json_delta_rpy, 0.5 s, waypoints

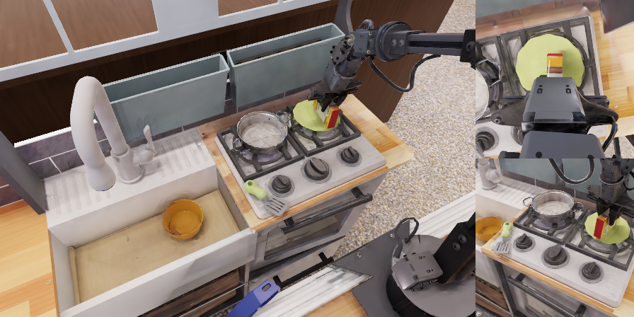R 334 -89 74, 22 -4 -97, -22 -97 -1, 16. Camera 2 283 491, 54 -28 -79, -46 -89 0

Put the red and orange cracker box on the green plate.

{"arm": {"position": {"x": 11.9, "y": 3.0, "z": -13.4}, "rotation": {"roll": -0.2, "pitch": -0.3, "yaw": -1.5}, "grip": 0.01}}
